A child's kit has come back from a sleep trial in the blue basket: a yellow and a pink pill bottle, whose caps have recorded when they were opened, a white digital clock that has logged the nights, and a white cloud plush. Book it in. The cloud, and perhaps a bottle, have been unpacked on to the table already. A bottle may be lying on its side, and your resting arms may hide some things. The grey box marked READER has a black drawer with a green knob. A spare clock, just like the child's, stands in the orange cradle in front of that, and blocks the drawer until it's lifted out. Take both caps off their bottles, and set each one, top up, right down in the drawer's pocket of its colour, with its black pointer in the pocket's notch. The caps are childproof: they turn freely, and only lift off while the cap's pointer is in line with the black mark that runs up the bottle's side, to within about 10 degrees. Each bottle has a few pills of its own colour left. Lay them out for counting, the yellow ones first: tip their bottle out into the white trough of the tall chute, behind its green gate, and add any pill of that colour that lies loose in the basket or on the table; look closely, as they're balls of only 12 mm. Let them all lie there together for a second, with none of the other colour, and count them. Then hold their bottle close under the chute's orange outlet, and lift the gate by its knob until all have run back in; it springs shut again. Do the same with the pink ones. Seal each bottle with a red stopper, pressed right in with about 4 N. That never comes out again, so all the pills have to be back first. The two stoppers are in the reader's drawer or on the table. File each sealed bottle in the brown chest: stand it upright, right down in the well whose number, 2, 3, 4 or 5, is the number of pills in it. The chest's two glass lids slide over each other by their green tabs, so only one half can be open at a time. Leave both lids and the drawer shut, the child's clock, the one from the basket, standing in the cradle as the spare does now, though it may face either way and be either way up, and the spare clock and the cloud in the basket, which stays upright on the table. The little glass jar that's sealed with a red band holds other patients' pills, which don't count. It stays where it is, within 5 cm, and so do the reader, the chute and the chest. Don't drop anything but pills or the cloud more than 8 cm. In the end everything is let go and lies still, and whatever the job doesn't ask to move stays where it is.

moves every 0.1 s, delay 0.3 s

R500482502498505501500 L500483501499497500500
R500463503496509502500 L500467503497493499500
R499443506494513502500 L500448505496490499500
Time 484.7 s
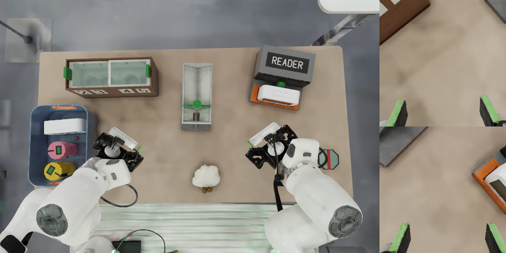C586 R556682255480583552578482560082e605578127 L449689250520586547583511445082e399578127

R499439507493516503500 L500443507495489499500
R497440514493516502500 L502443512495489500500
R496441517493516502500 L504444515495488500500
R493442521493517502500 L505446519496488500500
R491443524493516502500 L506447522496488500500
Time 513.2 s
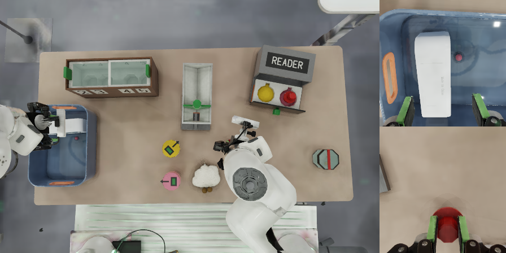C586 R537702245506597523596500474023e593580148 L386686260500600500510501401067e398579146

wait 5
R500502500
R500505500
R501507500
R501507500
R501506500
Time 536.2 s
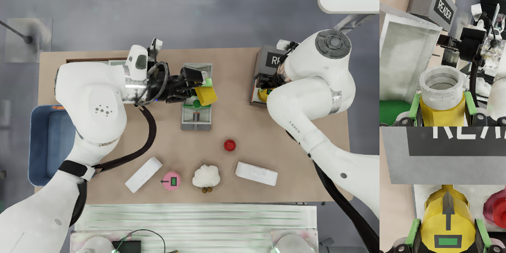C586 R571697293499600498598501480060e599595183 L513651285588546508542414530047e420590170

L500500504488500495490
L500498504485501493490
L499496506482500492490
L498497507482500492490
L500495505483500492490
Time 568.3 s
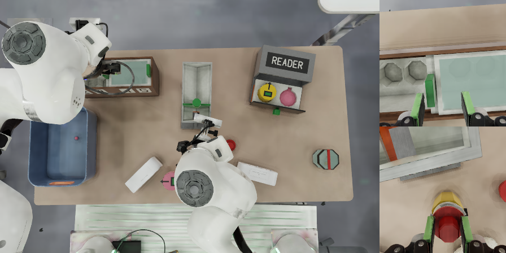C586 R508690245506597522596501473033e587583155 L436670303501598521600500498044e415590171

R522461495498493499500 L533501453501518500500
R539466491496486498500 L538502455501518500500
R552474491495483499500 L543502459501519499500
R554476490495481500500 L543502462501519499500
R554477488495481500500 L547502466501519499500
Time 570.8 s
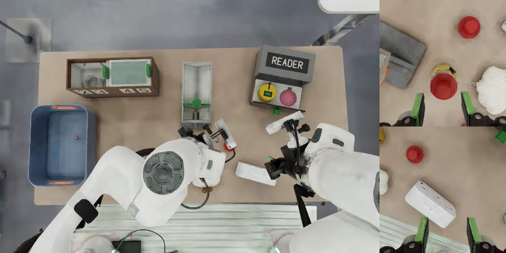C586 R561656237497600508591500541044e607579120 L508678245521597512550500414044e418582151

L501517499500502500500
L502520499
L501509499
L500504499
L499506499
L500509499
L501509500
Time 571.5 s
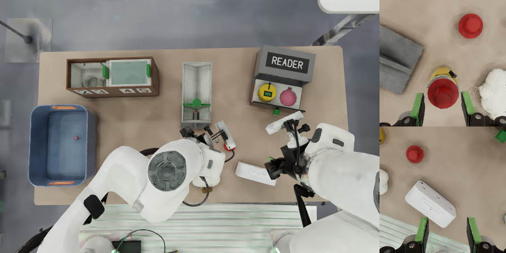C586 R561656237497600508591500541044e607579120 L509684245521597512549500413044e420583153

L501507500
L500507499
L500506499
L500504499500501500460
L500502500500501500460
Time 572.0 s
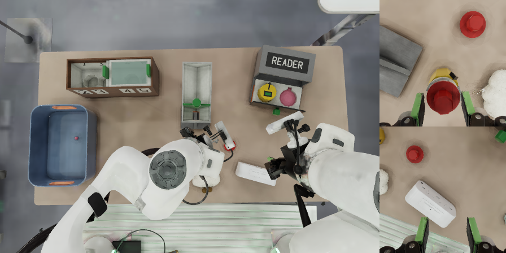C586 R561656237497600508591500541044e607579120 L509688245521597512549500413044e421584153

L500500500500500499460
L499501500500500500468
L499502499500500500477
L499502499500501500477
L499502499500500500477
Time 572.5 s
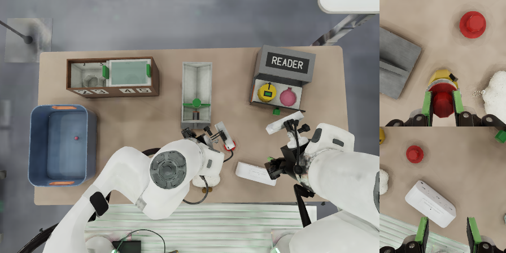C586 R561656237497600508591500541044e607579120 L509689245521597512548500412023e421584154

L499502499
L499502499
L499502499
L493485498499501500490
L488468498
L467456495500504500490
L451459493500506500490
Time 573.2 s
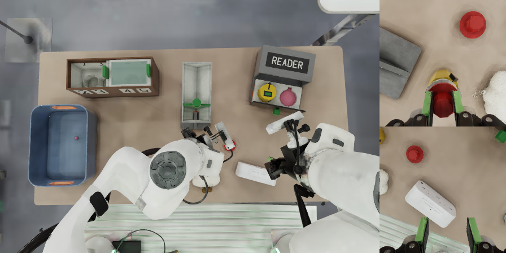C586 R561656237497600508591500541044e607579120 L509689245521597512548500412022e420583153

L440468491500506500490
L443468491499507500490
L445468492499507500490
L444467495500507499490
L443470503500508499490
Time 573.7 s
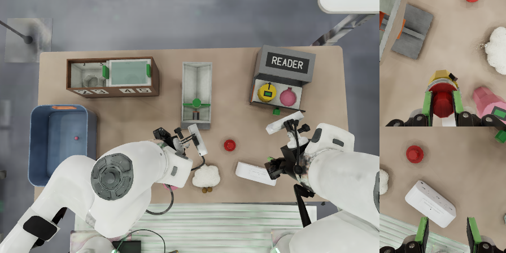C586 R561656237497600508591500541044e607579120 L487670243521597510540501408022e406579141

L442471508499508500490
L445475522499508500490
L449477529500509499490
L455483541500509499490
L460487548499509500490
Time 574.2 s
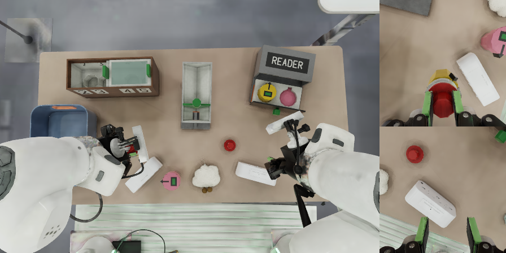C586 R561656237497600508591500541044e607579120 L456655244523597506527500404022e394578131

L468492555499508500490
L472494558499507499490
L475495560500507499490
L476495561500508499490
L482498557499506499490
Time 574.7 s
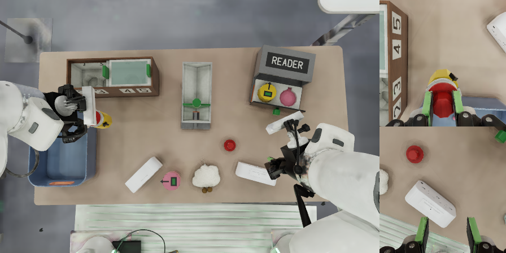C586 R561656237497600508591500541044e607579120 L433649268523597503511500401022e400580147

L485501554499505499490
L494504546500503499490
L499505540
L502501520
L502497505
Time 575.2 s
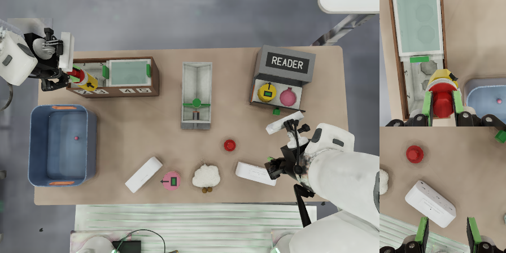C586 R561656237497600508591500541044e607579120 L421651298524597500501500400022e410592176

L502493496
L501495498
hold
L501498500
L501498500
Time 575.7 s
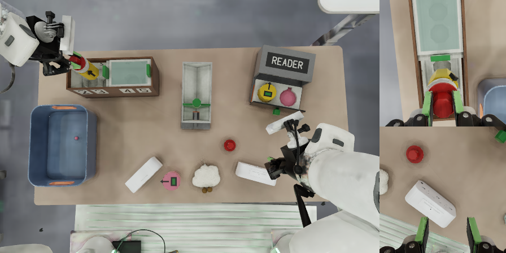C586 R561656237497600508591500541044e607579120 L421652305525597500501500400022e410600186

hold
hold
hold
hold
L501510500
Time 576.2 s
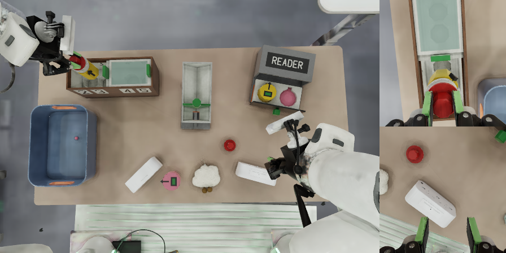C586 R561656237497600508591500541044e607579120 L421652305525597500500500400022e410600186

L502521500
L502528501500501501490
L501527501
L501524501
L501526501
L501515500
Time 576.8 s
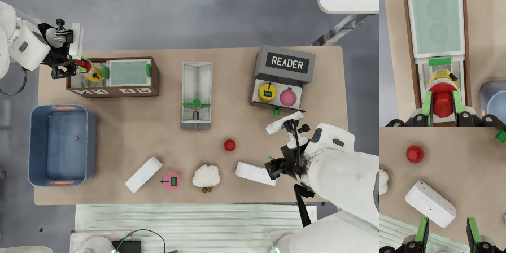C586 R561656237497600508591500541044e607579120 L422660305524597499500499400022e411600186

L501512500
L501512500
L501518500
L501511501
L500506501
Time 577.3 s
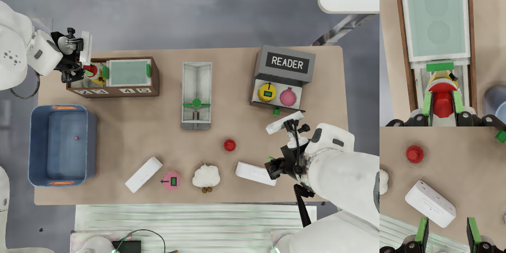C586 R561656237497600508591500541044e607579120 L422670305524597499500499400022e412600185

L500506501
L500509500
L501509501
L501508501
L501508501
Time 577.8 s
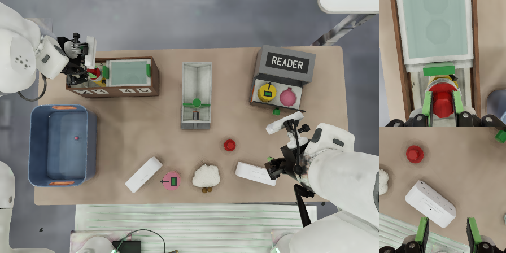C586 R561656237497600508591500541044e607579120 L422675305524597499500499400022e412600185

L501507501
L501504501
L501501501
hold
hold
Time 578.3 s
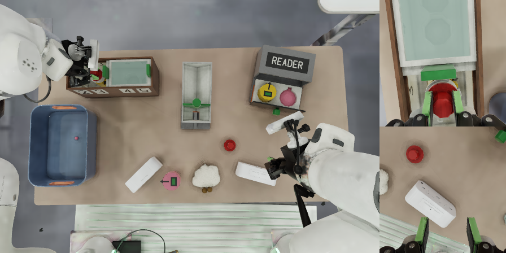C586 R561656237497600508591500541044e607579120 L422678305524597499500499400022e413600186

L501504501
L501507501
L501507501500500499490
L500506501
L499506500
L500507500
L501507501
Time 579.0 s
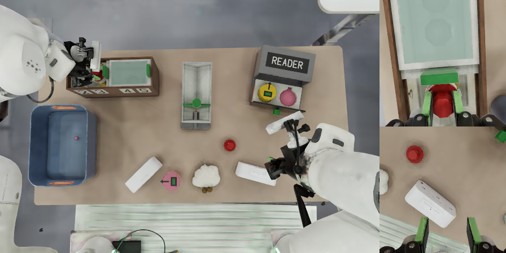C586 R561656237497600508591500541044e607579120 L423681305524597499500499400022e413600186

L500507501
L500506500
L500507500
L500507501
L500506501
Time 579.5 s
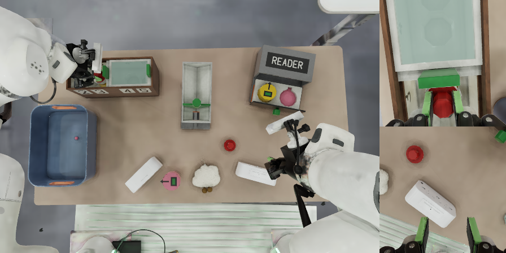C586 R561656237497600508591500541044e607579120 L423684305525597499500499400022e413601186

L500506501
L500506500
L500507500
L500500500
hold
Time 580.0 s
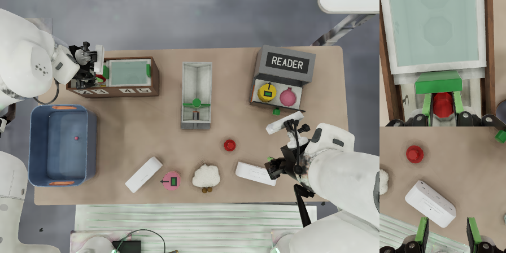C586 R561656237497600508591500541044e607579120 L423687305525597499500499400022e413601187

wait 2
L500500500500500500514
L500500500500500500512
L500499500500500500512
L500499500500500500506
L499483500
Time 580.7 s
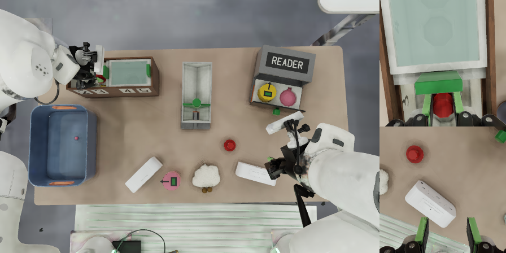C586 R561656237497600508591500541044e607579120 L423687305525597499500499400025e413601187

L500468500
L492464487500500502500
L485475475499500504500
L477499458500500505500
L473514451501500506500
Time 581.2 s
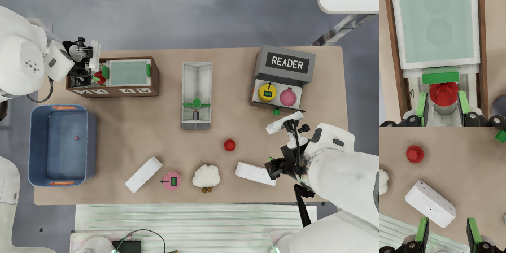C586 R561656237497600508591500541044e607579120 L422678305524597500500500400035e412599184

L470524445501500507500
L470521448501500507500
L500500500500500500500
L500500500500500500500
L502492509
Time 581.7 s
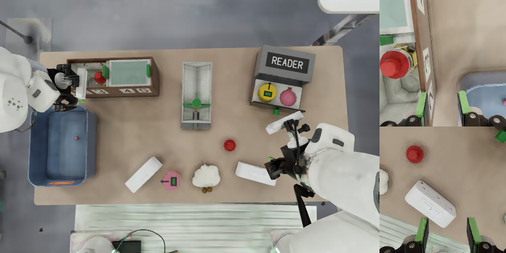C586 R561656237497600508591500541044e607579120 L412677286516599500499501400035e407587168

L496503498
hold
hold
hold
hold
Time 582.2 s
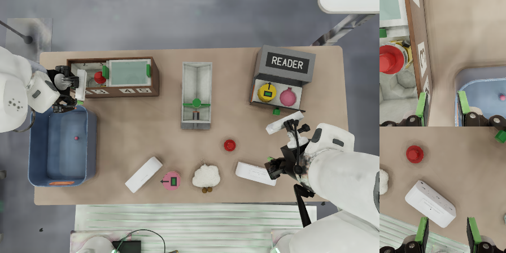C586 R561656237497600508591500541044e607579120 L411677286515599500499500400035e407587168

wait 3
L490507484500500502493
L481513468500500504493
L473519452501500506495
L471520448501500507500
L470523447501500507500
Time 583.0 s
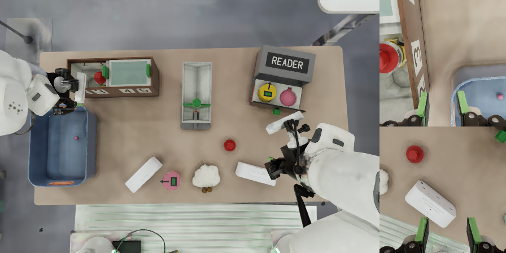C586 R561656237497600508591500541044e607579120 L408679282513599499499499400030e406585164

L470523449501500507500
L479527465501500505500
L488532480501499503500
L495521496
L498506501
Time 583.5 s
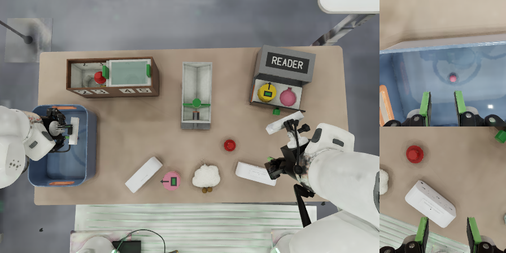C586 R561656237497600508591500541044e607579120 L394691255503600500499500400027e396579145

L499495502
L499498500
hold
hold
hold
